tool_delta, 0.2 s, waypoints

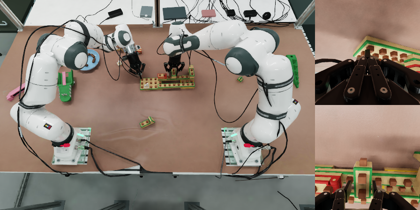R 89 1026 709, -3 96 -27, 100 4 5, 44. L -142 1047 702, 30 73 -61, 89 1 46, 0. Camera 1087, -2 91 42, 100 2 0

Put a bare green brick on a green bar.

R499501466494503501503 L513502517498500498500
